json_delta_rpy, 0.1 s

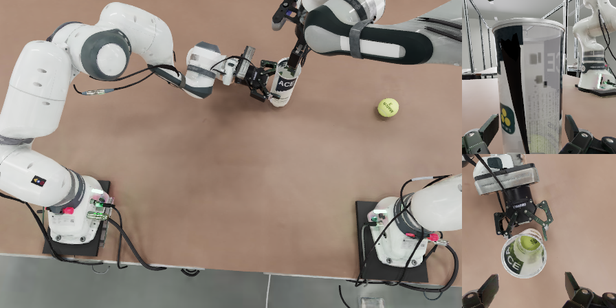R 430 -155 260, 2 0 -100, 90 -43 2, 84. L 421 -137 98, -25 -97 -1, -97 25 0, 85. Camera -160 24 1071, 31 1 -95, 7 -100 1

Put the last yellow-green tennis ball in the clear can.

{"right": {"position": {"x": -0.8, "y": -14.6, "z": -2.1}, "rotation": {"roll": -0.1, "pitch": -0.1, "yaw": -1.8}, "grip": 1.00}}
